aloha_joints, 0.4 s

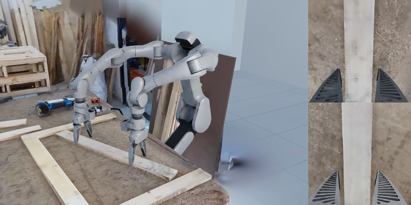R joints 19 -24 -112 -54 16 -9 71, 483 -181 32, 1 0 -100, 94 33 1, 104. L joints -33 40 121 -100 -64 62 -30, 348 196 31, 0 0 -100, -94 -33 0, 105. Base. Camera 1047 1273 813, -56 -75 -34, -80 60 0
[-0.582, 0.704, 2.120, -1.748, -1.109, 1.082, -0.526, 0.87, 0.336, -0.415, -1.962, -0.947, 0.274, -0.151, 1.236, 0.87, 0.000, 0.000, 0.000]

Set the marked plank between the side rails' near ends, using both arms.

[-0.589, 0.680, 2.159, -1.728, -1.141, 1.054, -0.504, 0.84, 0.364, -0.381, -2.066, -0.917, 0.364, -0.125, 1.196, 0.84, 0.000, 0.000, 0.000]
